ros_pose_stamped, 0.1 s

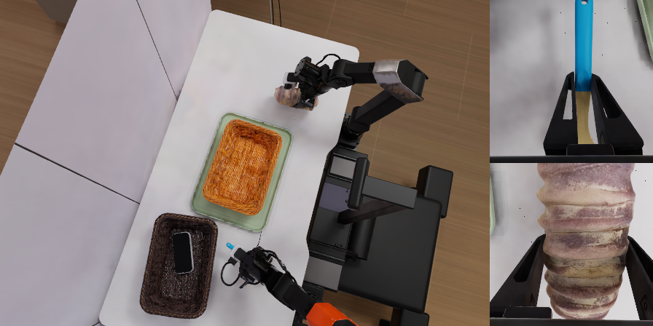R 235 -331 72, 37 2 -93, 4 -100 -1, 63. L 258 238 67, 47 -17 -87, -34 -94 0, 13. Camera 282 225 1260, 5 -23 -97, -96 -29 2
right_pose: {position: {x: 0.2354, y: -0.3308, z: 0.0716}, orientation: {x: -0.982, y: -0.017, z: -0.187, w: 0.006}}
right_gripper: {position: 0.0630}
left_pose: {position: {x: 0.2577, y: 0.2379, z: 0.0666}, orientation: {x: 0.952, y: -0.165, z: 0.255, w: 0.046}}
left_gripper: {position: 0.0134}

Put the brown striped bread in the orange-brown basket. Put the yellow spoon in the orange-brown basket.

right_pose: {position: {x: 0.2355, y: -0.3307, z: 0.0743}, orientation: {x: -0.981, y: -0.017, z: -0.192, w: 0.007}}
right_gripper: {position: 0.0487}
left_pose: {position: {x: 0.2573, y: 0.2380, z: 0.0667}, orientation: {x: 0.952, y: -0.165, z: 0.255, w: 0.046}}
left_gripper: {position: 0.0000}
